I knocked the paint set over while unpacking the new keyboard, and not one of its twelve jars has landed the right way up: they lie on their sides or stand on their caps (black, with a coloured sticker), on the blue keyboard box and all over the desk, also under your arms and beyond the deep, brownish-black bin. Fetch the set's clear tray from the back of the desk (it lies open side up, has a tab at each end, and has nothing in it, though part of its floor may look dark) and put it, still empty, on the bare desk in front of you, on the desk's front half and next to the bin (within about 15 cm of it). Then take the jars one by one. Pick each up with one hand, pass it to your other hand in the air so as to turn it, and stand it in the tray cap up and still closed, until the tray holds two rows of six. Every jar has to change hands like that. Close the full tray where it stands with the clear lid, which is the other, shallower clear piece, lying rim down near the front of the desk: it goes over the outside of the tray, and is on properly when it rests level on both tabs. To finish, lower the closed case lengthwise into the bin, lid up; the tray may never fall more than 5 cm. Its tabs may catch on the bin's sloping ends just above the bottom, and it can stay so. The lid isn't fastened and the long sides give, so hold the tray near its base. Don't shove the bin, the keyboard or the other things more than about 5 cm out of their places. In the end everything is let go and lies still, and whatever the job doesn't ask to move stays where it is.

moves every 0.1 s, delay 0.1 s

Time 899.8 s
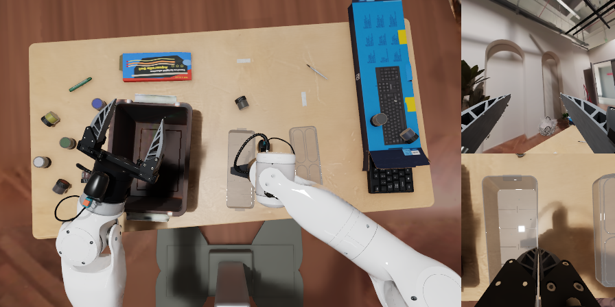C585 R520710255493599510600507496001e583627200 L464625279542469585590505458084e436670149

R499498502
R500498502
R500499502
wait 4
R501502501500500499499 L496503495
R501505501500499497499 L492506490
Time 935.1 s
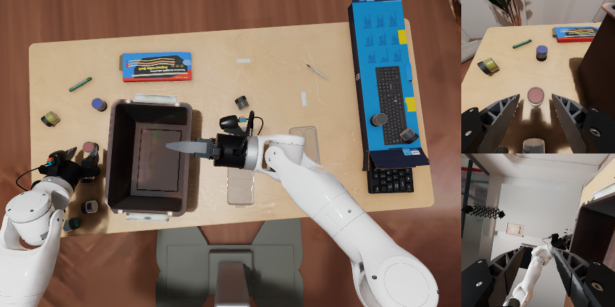C585 R469657266401489509490598516049e573631202 L401711271502575566600500496053e397641153

L501512505
L501507503
L501503501500500500460
L501502500500500500460
L501502500500500500461
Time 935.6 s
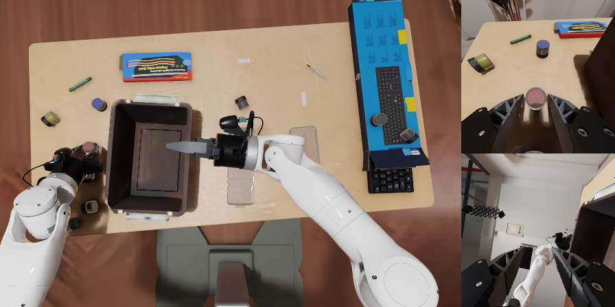C585 R469657266401489509490598516049e573631202 L401715273502575566600500496033e400643155

L501502500500500500468
L501502499500500500468
L501502499500500500468
L501501499
L501500499
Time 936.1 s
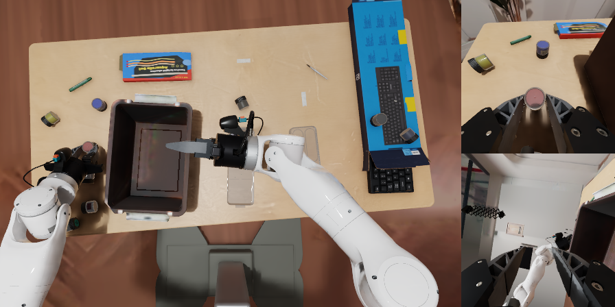C585 R469657266401489509490598516049e573631202 L401715273502575566600501496033e399643155

L501494499
L501489499
L503473500502500494490
L506460499504501487490
L510450498507502481490
L516447496509502478490
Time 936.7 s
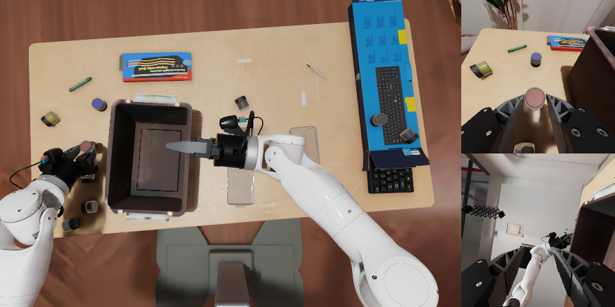C585 R469657266401489509490598516049e573631202 L406700273518570569598481494033e396639151

L521447494509501477490
L526448492508502477490
L530452491508502477490
L533455490509502477490e503508480
R506500499 L536461489509502476490e509517481
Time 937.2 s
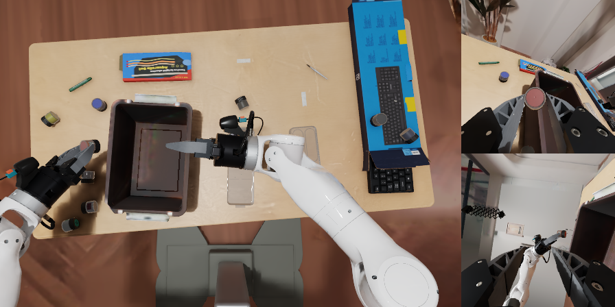C585 R469657266401489509490598516049e573631202 L421674269546544577580442485033e393637141

R512501498 L538465489509502473490
R498500498497501503500 L536468490509502473490
R479498495493501507500 L534469490510502472490
R464495492493500508500 L528470492509502475490
R461494494494501506500 L522473494507502478490
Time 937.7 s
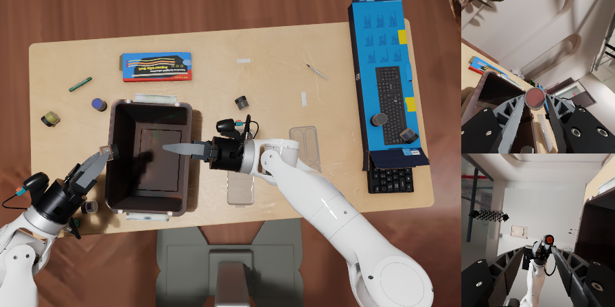C585 R463655264402481511482598509049e570633201 L439657263562505579543414472033e400647134

R471495496496501505500 L513478497506501485490
R483497496497500504500 L508486498504501491490
R494499500 L504491499502500496490
R498499500 L501496500
L500498500
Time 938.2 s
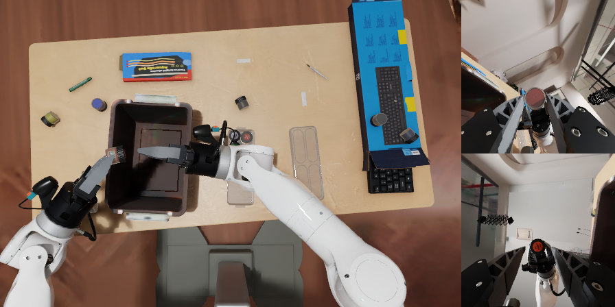C585 R454654263404476513477597505049e563636201 L443651262562491578529410467033e404651133

L500498501
L500498500
L499498500
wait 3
R494498499
R487496497
R479493494
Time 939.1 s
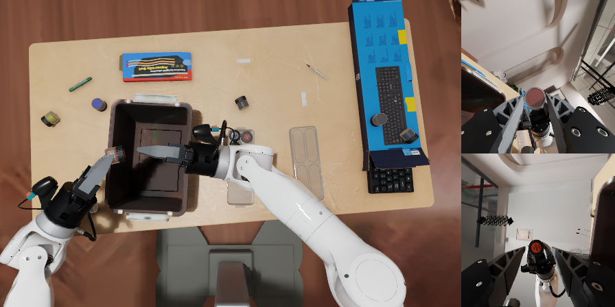C585 R452653263404477513477597505049e562636201 L443651262562491578529410466033e404651133

R477491493
R483493495
R490496497
R496498500500500500460
R499499500500500500460
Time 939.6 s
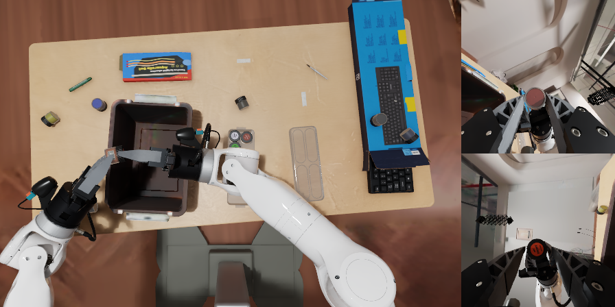C585 R445651261404477513477597505042e559636202 L443651262562491578529410466033e404651133

R499499500501500500465
R499499500501500500469
R500499500500500500469
R500500500500500500469
hold
R500500500 L501500500
R507502501 L501500500500501500522
R514504503 L501500500500501500522
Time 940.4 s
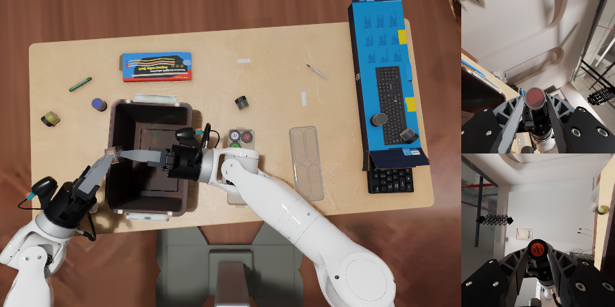C585 R446651261404476513477597505032e561635202 L443651262562490578528410466036e403651133

R525513505504499492490 L494502496500500500518
R532519505507498485490 L490504491
R540521507510497480490 L480516498498499509500
R542525505512495476490 L474526506497498517500
R545528506513496476490 L470531519497497522500
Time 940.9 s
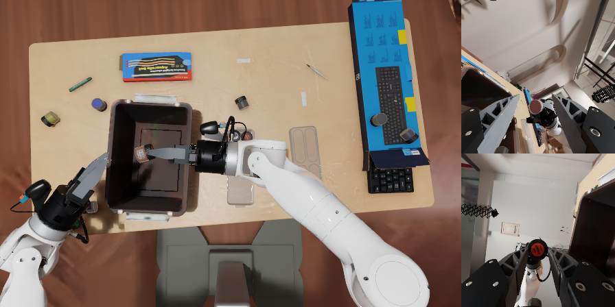C585 R461660263400499507500599516032e571630203 L438655261562497578537413467053e402649133

R547529506512496477490 L469536528497497524500
R549533504511496477490 L468538535497498523500
R550532506511496477490 L469538538497498521500
R550533505511496477490 L470537541498497521500
R549533505511496477490 L472537541498497520500
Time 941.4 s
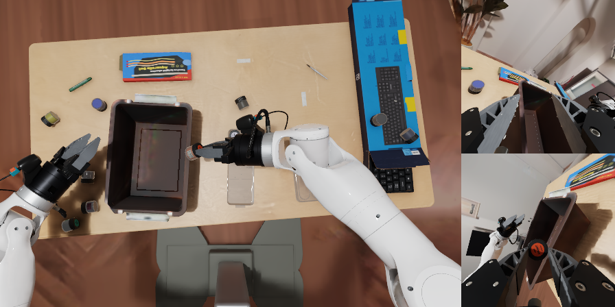C585 R486677265409541504539584538032e583618202 L421676277553526580572435474053e399644148

R547532504511496477490 L475537540497498520500
R544531504512496476490 L476536540497498522500
R538528504513496475490 L480532535498497525500
R533525503513495475490 L484530529497497526500
R524520501512495475490 L491523518496498524500
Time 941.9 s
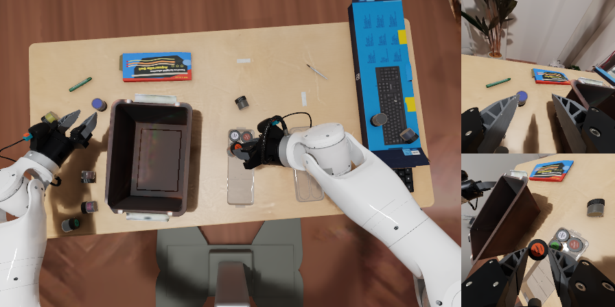C585 R509694268436576512567547557032e588610202 L408697295531550581594472481053e405644168

R518517501512495475490 L497515511497498522500
R507511499511495478490 L502508504498499515500
R503508498509496481490 L506504501499500508500
R499504497506496487490 L503503500499500504500
R498502497504497492490 L502503499
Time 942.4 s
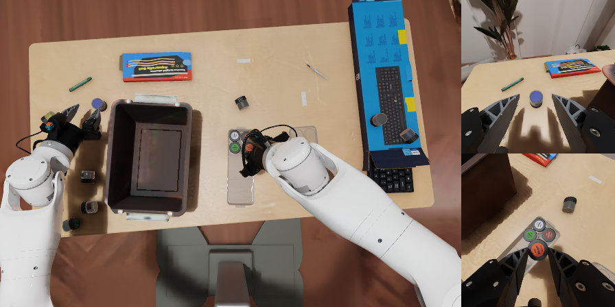C585 R517701269470592525574505568032e585605203 L405702299513559580599499485053e408643172

R500501499502499496490
R500501498
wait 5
R501502500
R501504500
R501509501 L500505502
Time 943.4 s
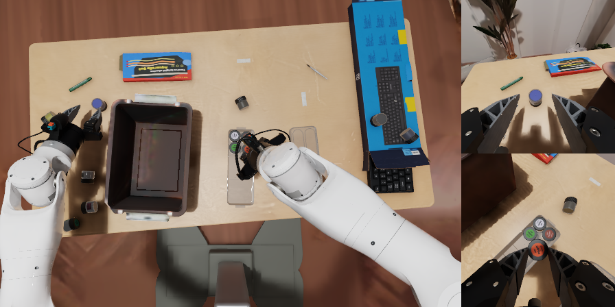C585 R517702269475593527573500569032e583604204 L406703299512559579599500485053e409644173

R500514500 L500509505
R499517500 L501519510
R499518502 L501526514
R500515504 L501524512
R500512504 L500517510
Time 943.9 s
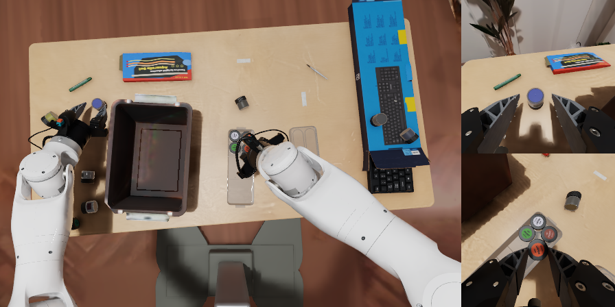C585 R517708270475593527573500569032e581607205 L406711303513559580599500484053e415644180

R499508502 L499510506
R499506499 L500505503
R499504499 L499502501500500500460
R499502499 L500501501500500500460
R499501499 L500500500500500500461
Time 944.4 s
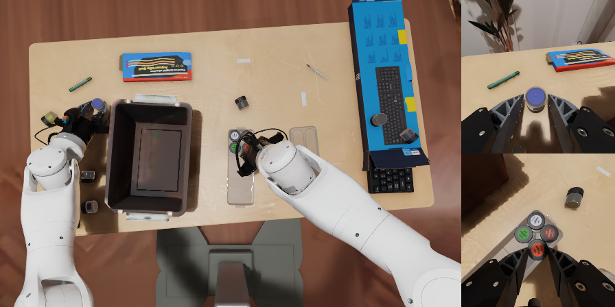C585 R517711271475593527573499569032e580609205 L406715306512560579599500485032e422642187

R499501500 L500500500500500500469
L499500499500500500469
L498500499500500500469
R499499499500500500514 L498499499
R499497500500500500506 L498498499
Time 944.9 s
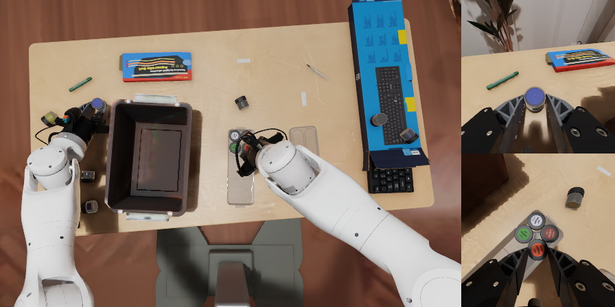C585 R517711270475593527573500569032e580609205 L407715306513560579599500484032e421642187

R499491500 L498493500
R500486501 L498489500
R496477503500501505500 L499474499500500496490
R492470503500501510500 L501462498499500493490
R487466504500502517512 L505449497499499486490
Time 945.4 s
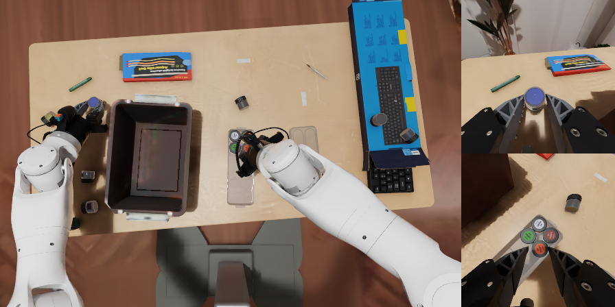C585 R516705270471592527573503569038e582607204 L406708305515560578599496485032e416642183

R483467504500503523512 L513444495497499479490
R480468505499504524507 L519443492497499477490
R477468504499504524500 L524443491497499477490
R472466505500503524500 L530450489497499478490
R472467504499503524500 L534454488497499478490
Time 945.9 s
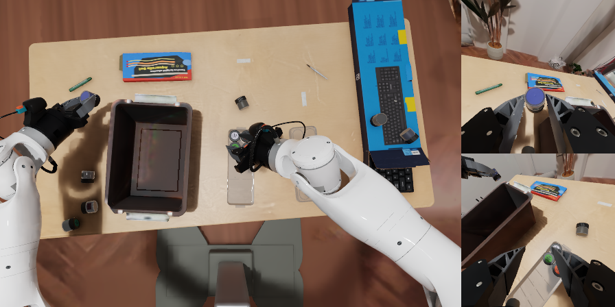C585 R504687273437572529568533565049e591607200 L416681301536556574590457490032e408640176

R470467505499503524500 L538465486497499478490
R471468507499503524500 L540472486497499479490
R471470506499503524500 L542483484496499478490
R471473505499503524500 L542488484497499477490e509519486
R473478504499503525500 L544497483496499475490e507517482
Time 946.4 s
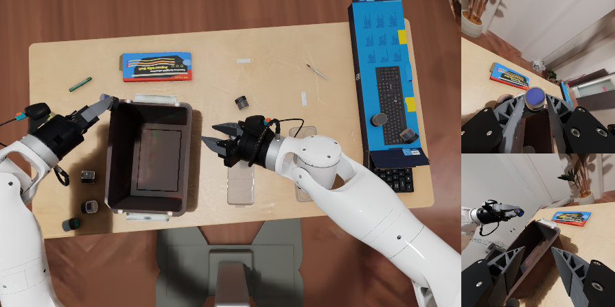C585 R488669276413537533550561562049e591615199 L436665294555543572564424497032e413649170

R475481504499503526500 L543505482495499476490
R480488503499503525500 L543503483495499473490
R483492503499503524500 L541499483494499472490e510516482
R488497503499503521500 L532493486495499475490e503509483
R492499503499503518500 L526491487495500480490
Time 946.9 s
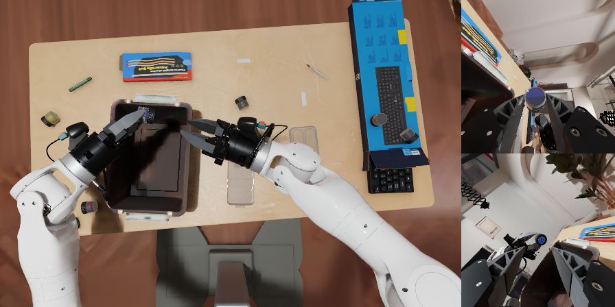C585 R476660277408491538517578560049e582630199 L458663285569517571516402507032e418659162

R496500503499502511500 L517490492497499486490
R498501502499501506500 L511492495499500491490
R500498502500501504500 L505496498500500496490e496498497
L502498499e494497499
hold
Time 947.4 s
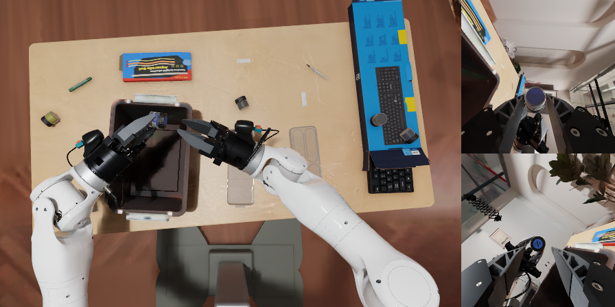C585 R475660278410481539509580559049e576636198 L463660282570508571501401511032e419661158

hold
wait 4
R493499501
R486499502
R478498503
R476497504500499500500
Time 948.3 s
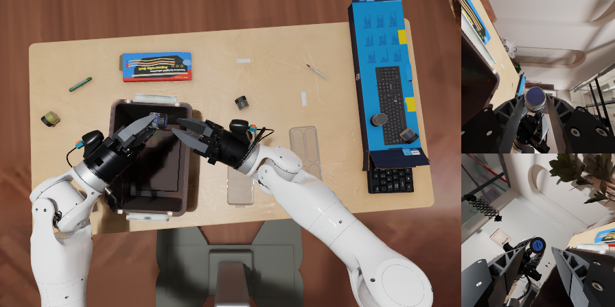C585 R471660278410480540508580559049e574637198 L463659282570508571501401510032e419660158

R482497503 Le492494500
R491498503 Le490493500
R498499502500500500460
R499499501500500500460
R500499501500500500465
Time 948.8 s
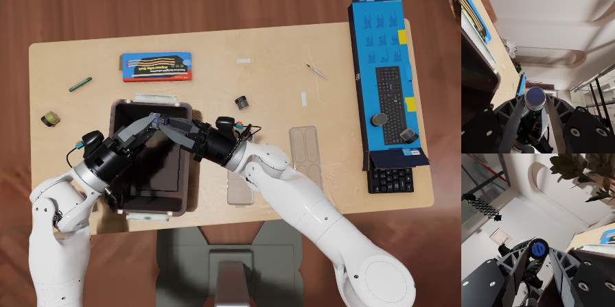C585 R464660280410480539508580559031e568637200 L463660282570509571502401511032e417659158

R500499500500500500470
R500499500500500500470
R500499499500500500470
hold
hold
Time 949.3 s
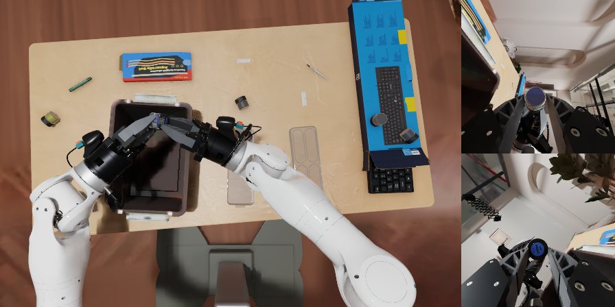C585 R465660280410480539508580559031e569637200 L464660282570508571501401510032e416659158

R506500499 L499501501500500500523
R512501498 L499501501500500500523
R521508495500499492490 L493501496499500500519
R526515492500498484490 L488501491
R531518491501497478490 L473508490498498507500
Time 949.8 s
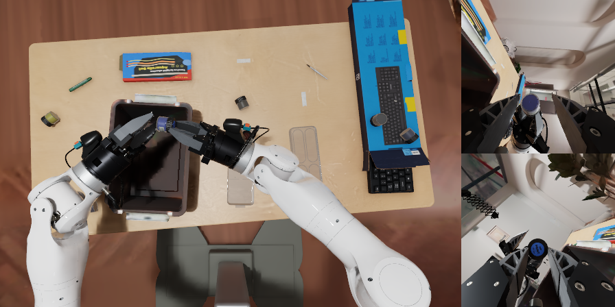C585 R472663277408491538516579559031e577633199 L461659281570508571501401511054e414657157

R530523488501497474490 L461514491497495514500e474484484
R533526487501497473490 L452519496496493521500e472479487
R534528485501496473490 L450525499494492525500
R535531485501497473490 L446526502495492524500
R534532485501497474490 L444526504495493522500
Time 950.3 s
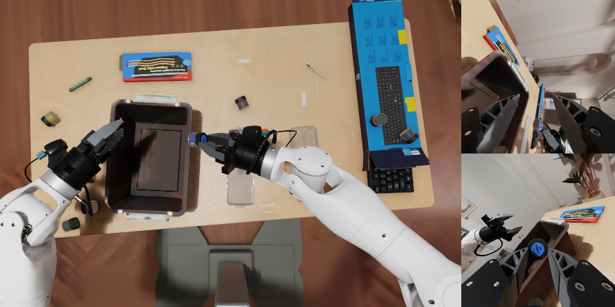C585 R487677271411533532546565561031e591620198 L439668280555534577531407519054e405650152

R533532485500496474490 L441529506495492521500
R532531486500497474490 L442528508495492520500
R527528488501497473490 L442530508495493520500
R524526489501496472490 L442529509495493520500
R516520492501496473490 L444529509495492521500
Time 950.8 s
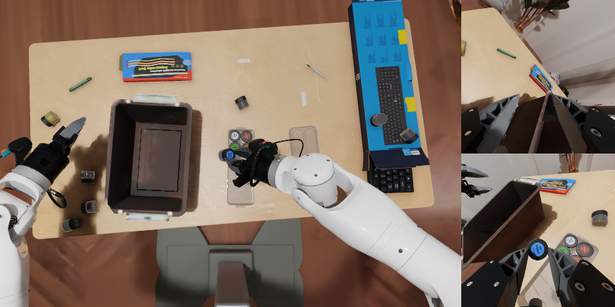C585 R503694263437573527568536564031e594610198 L408684284526557578561428532054e401645155

R512517495501496473490 L446529509495492522500
R506511497501496476490 L451529508494492522500
R503507500501497479490 L456528508494492523500
R501504501500498486490 L467524507494491525500
R500502502500499492490 L475522505493490526500
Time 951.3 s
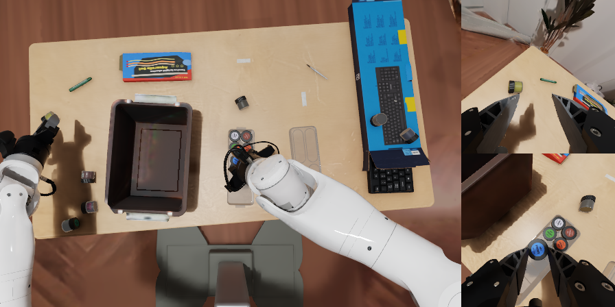C585 R508701260472593524573504568031e583604204 L380698288485566574579463549054e403643164

R502501503501500496490 L490518504494492523500
L498513502495493521500
L502509501496496514500
Re497493501 L504506501497498508500
Re497493501 L500502500498499504500
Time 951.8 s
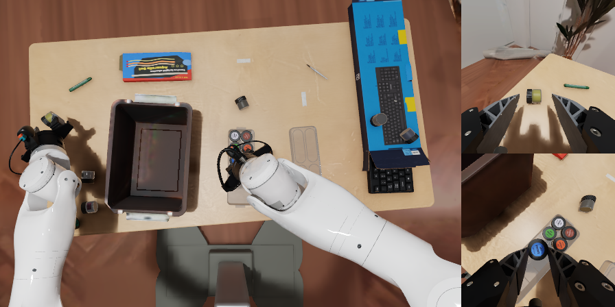C585 R508701261477594524573500569031e579604206 L374704289452560564579498562054e410647171

L503502501
Le504504500
L502502500e504504500
L503504499
L501504499
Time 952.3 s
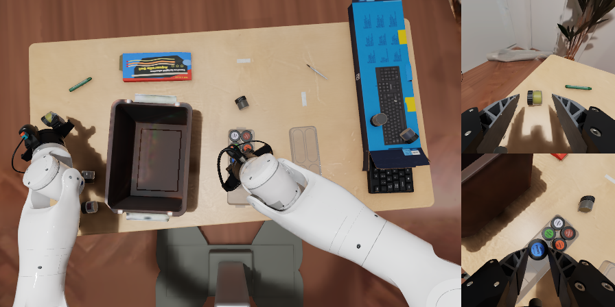C585 R509701261477594524573500569031e579602206 L375704290451559563579500562054e412647172

L499501499
hold
hold
hold
hold
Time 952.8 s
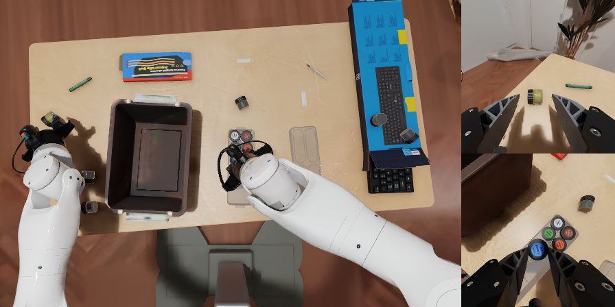C585 R508701261477594524573500569031e579603206 L375705290450559563579500562054e412647173

hold
R500502500
R501504499
R502509499 L499505502
R502513499 L497509504500499500500
R501517500 L492518507
R499519501 L489525511501498500500
R499517501 L489523508
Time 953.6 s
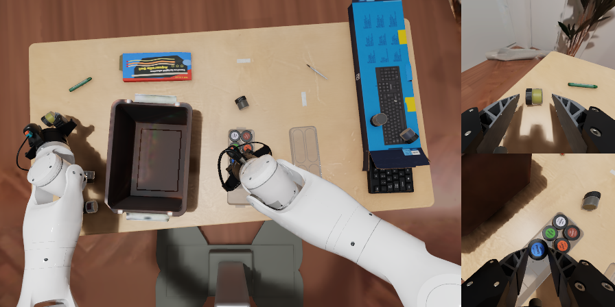C585 R508708261477594524573500569031e577605206 L372712292450559563578499563054e416647177

R500513502 L493517507
R500508502 L494509505
R501506501 L497505503
R501503500 L498500502500500501460
R501502500 L499499501500500500460
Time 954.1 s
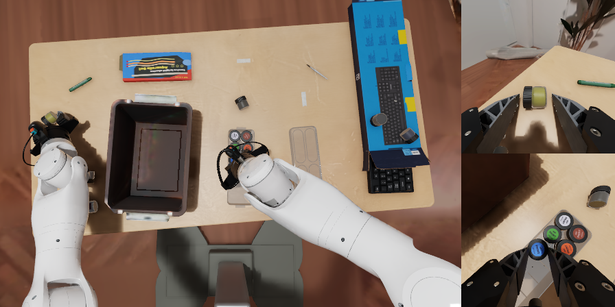C585 R508711262477594524573500569031e575608207 L370718294449559562577500563047e423645185

L499499500500500500460
L499498500500500500466
L498498500500500500466
L497499499500499500466
R501498500500500500514 L498498500
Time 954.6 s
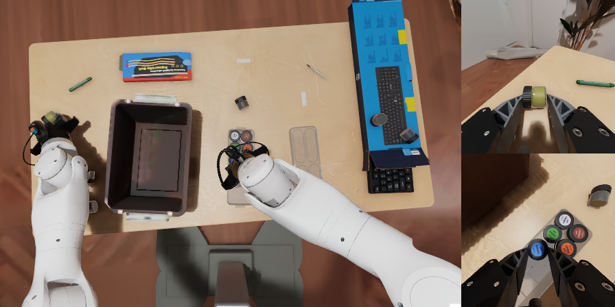C585 R508711262477594524573500569031e575608207 L370717294449559562578500563035e422645185

R501496500500500500506 L499496501
R501494500 L500493500
R500493501 L500489499
R499488501 L503479498501504503490
R499484501 L507469497502508505490
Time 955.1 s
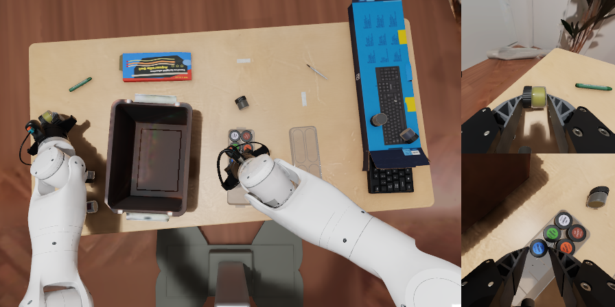C585 R508709261477594524572500569037e576606207 L370713294449559563578500563035e419645182

R495478500500498502513 L511464494503515509490
R492476499499497503513 L514462492504520512490
R488473499498495505507e500481500 L518462488504522514490
R484472498496493507500e499481500 L522460487504523514490
R482471498497492507500 L528461484504523514490
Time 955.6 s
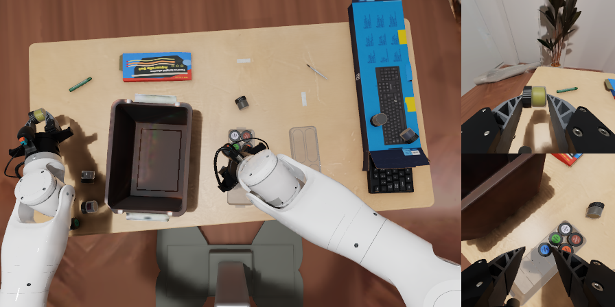C585 R502697260468593518567509574049e577600206 L379691291465543583593515532035e401641162

R481471498498493506500 L530461482504522514490e474475465
R478471497497493506500 L535465481503522514490e478472469
R476471498497493507500 L536466480504522514490
R476471498498494506500 L540472478504523514490
R476471497498494506500e487482501 L542478476504523514490
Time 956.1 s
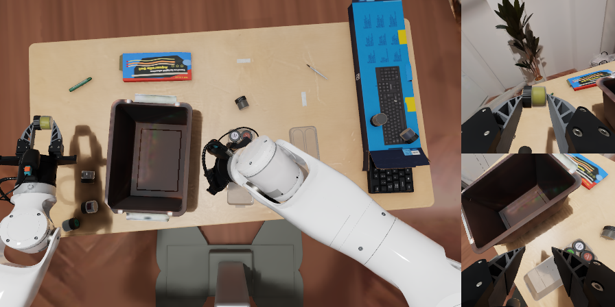C585 R492684258457590509556519581049e575595207 L395672283489530595594535500035e390627148

R474471496498493506500e484482501 L545487475503523514490
R477473497498494505500 L545492474503523515490
R476474496497494506500 L546499474503523514490
R474474496498493506500 L546504475503523514490
R474475496498493506500 L545509475504522514490
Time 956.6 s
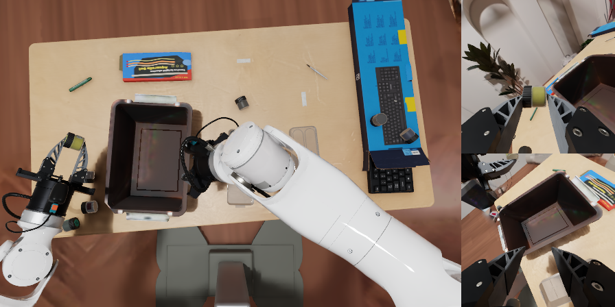C585 R479670255446584498543530586049e568589207 L418666270524523594573560467035e385612143

R475476495497493507500e480492501 L543512476504522514490
R477480496497492508500e480494501 L542515477503523513490
R480483497497492507500 L540513478504522513490
R485490497496492507500 L537511480505522513490
R487494496496492508500 L538509481505523513490
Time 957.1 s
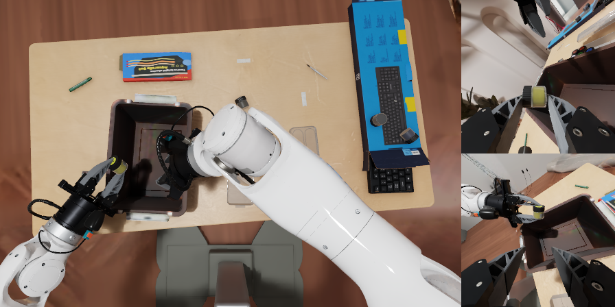C585 R465658252435574482522541589049e558589208 L443672256558527577531580448035e385612143

R493500497497493507500 L534503484505523514490
R495502498497494506500 L533497484505524514490
R498504499497495504500 L527491488505521513490
R499504499498496503500 L524488491505518511490
R500503500499498503500 L518488495504513507490
